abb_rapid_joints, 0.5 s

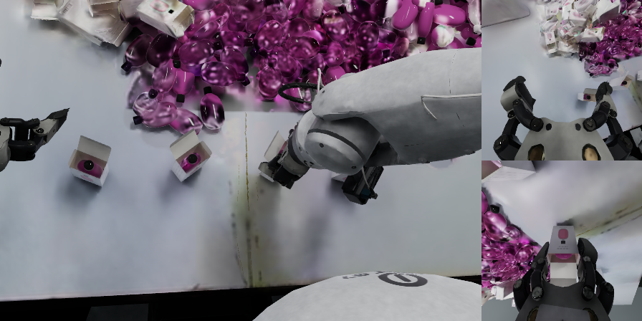R joints -149 95 121 -105 -136 -15 -25, 304 -45 67, 2 1 -100, -84 54 -1, 51. L joints 109 -79 -121 -132 50 -30 -61, 358 338 209, 78 -25 -58, -29 -96 2, 120. Camera 151 204 854, 19 -22 -96, -4 -98 21
T_ROB_R: MoveAbsJ [-148.9,95.0,120.8,-104.7,-135.5,-15.0,-25.1], vmax, fine, tool0;
T_ROB_R: g_MoveTo 50.8;
T_ROB_L: MoveAbsJ [109.0,-79.4,-121.0,-132.5,50.5,-29.6,-60.6], vmax, fine, tool0;
T_ROB_L: g_MoveTo 120.2;

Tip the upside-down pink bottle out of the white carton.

T_ROB_R: MoveAbsJ [-152.9,90.5,125.0,-104.5,-119.9,-28.7,-20.3], vmax, fine, tool0;
T_ROB_R: g_MoveTo 48.2;
